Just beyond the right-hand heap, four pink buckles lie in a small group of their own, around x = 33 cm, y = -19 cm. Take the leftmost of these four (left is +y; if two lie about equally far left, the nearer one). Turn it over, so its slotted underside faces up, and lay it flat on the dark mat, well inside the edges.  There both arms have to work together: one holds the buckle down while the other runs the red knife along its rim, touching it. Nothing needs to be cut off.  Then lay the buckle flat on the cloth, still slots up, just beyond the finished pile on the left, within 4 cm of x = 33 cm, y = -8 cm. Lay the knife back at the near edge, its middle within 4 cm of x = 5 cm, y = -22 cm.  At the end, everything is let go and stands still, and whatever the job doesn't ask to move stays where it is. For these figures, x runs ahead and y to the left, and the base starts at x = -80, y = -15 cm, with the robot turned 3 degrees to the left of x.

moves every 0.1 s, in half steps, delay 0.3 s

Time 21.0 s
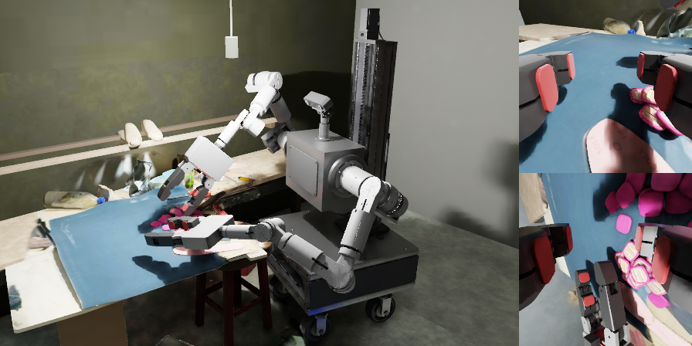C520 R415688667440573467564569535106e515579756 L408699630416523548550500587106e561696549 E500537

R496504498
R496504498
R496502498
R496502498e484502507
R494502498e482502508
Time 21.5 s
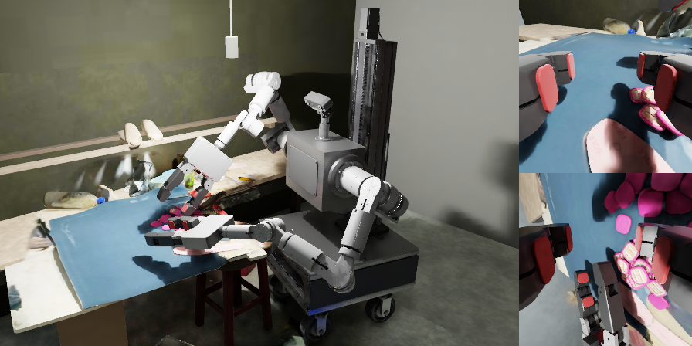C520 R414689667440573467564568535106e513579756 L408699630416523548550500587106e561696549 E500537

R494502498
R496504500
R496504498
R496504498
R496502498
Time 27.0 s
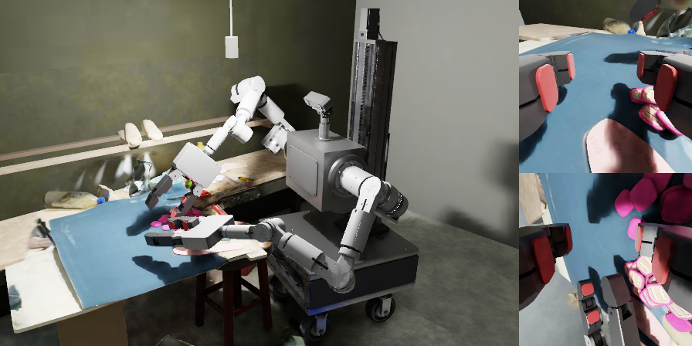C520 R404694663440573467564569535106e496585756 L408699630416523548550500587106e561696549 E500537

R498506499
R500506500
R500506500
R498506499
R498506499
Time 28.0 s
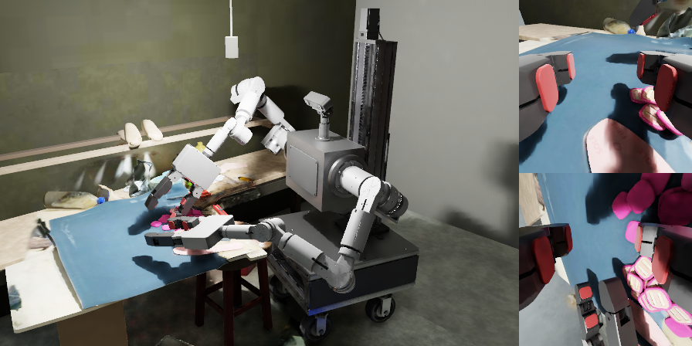C520 R403696663440573467564568535106e495585756 L408699630416523548550500587106e561696549 E500537

R500506500
R500506500
R498504499
R498504499
R500506500
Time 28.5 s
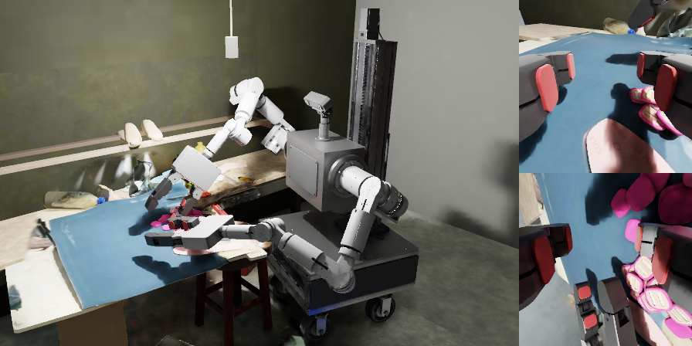C520 R403697663440573467564568535106e494586756 L408699630416523548550500587106e561696549 E500537

R500504500
R500504500
R500506500
R500506500
R500500500
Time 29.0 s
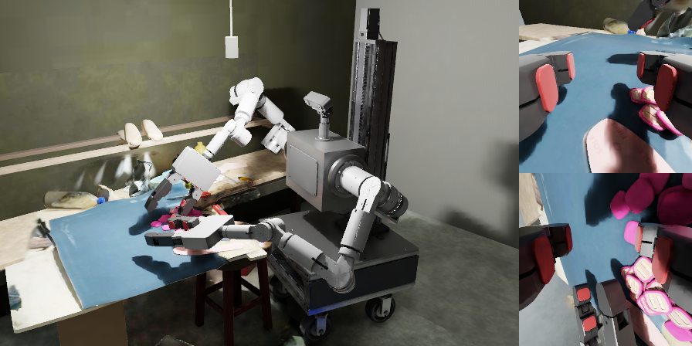C520 R402698663440573467564568535106e494586755 L408699630416523548550500587106e561696549 E500537

R500500500
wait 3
R500498500
R498500499
R497502497
R497502497
R497500497
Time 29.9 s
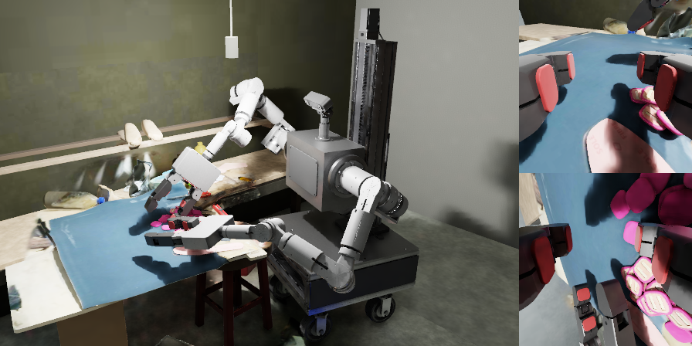C520 R402698663440573467564569535106e494586755 L408699630416523548550500587106e561696549 E500537

R497500497
R497502497
R497502497
Re487506505
R496500498e485504509
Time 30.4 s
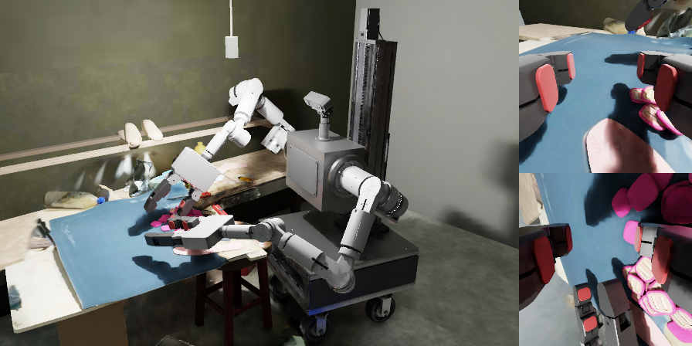C520 R402698662440573467564569535106e493587755 L408699630416523548550500587106e561696549 E500537

R497502497500498500500
R497502497
R497500497500498500500
R497502497
R497502497500496500500
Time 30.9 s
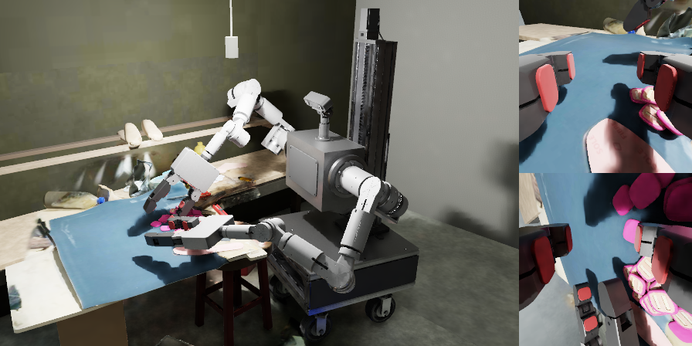C520 R402698661440573466564568535106e491588755 L408699630416523548550500587106e561696549 E500537

R497502497
R494500498
R495500496500498500500
R498502495
R497502497500496500500
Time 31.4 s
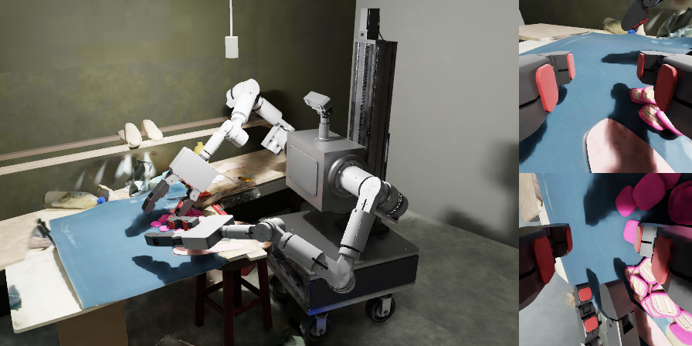C520 R400698660441573466563568536106e489588756 L408699630416523548550500587106e561696549 E500537

R497502497
R497500497500496500500
R497502497
R497500497
R497502497500496500500
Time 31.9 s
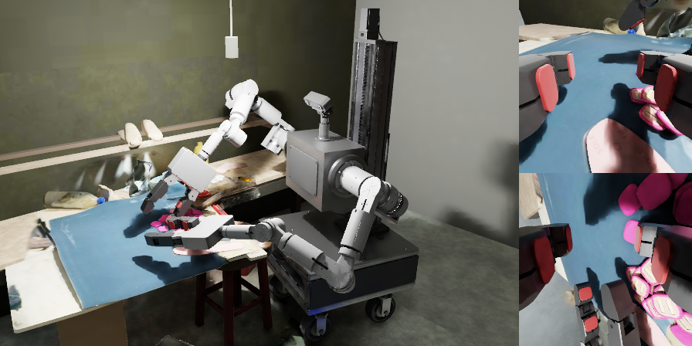C520 R399698659442573464562568538106e488589757 L408699630416523548550500587106e561696549 E500537

hold
R497500497
R498500495500498500500
R497502497
R497502497500496500500
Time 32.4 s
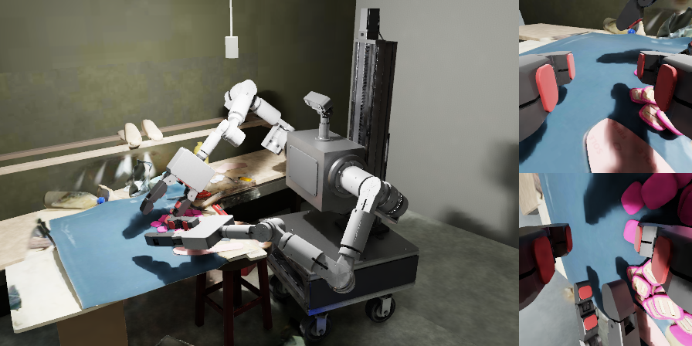C520 R399698658443573462561568540106e486589758 L408699630416523548550500587106e561696549 E500537

R497502497
R497502497
R497500497500496500500
R497500497
hold
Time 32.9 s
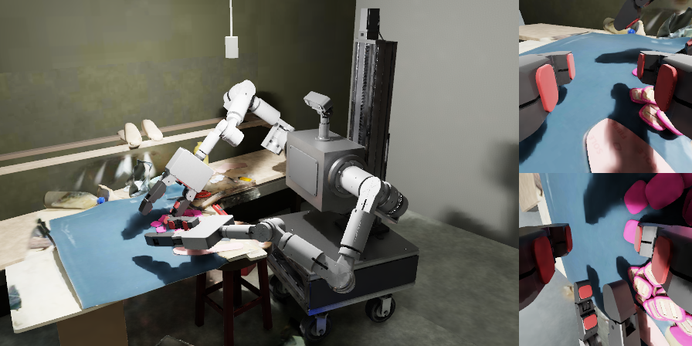C520 R398698658444573461560568541106e485590759 L408699630416523548550500587106e561696549 E500537

R499502497500498500500
R500502496
R497502497500496500500
R497502497
R497500497
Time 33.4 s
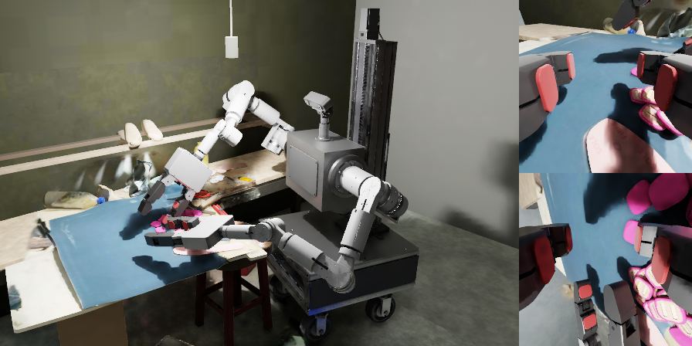C520 R397698657444573460559568542106e483590760 L408699630416523548550500587106e561696549 E500537

R498502495500496500500
R497502497
R497502497
R499500497500498500500
R499502497
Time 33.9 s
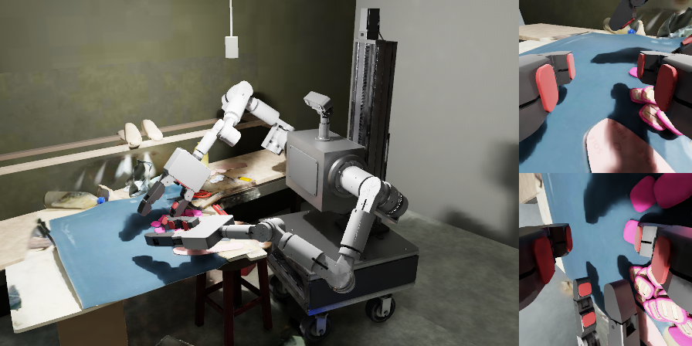C520 R397698656446573458558568544106e482591761 L408699630416523548550500587106e561696549 E500537

R497502497500496500500
R497500497
R497500497
R498502495500496500500
R498502495
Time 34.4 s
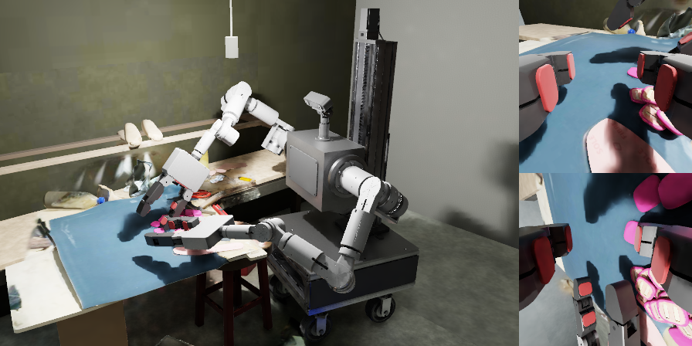C520 R396698655447573457557568546106e480592761 L408699630416523548550500587106e561696549 E500537

R497502497
R499502497500498500500
hold
R499500497500496500500
R497500497
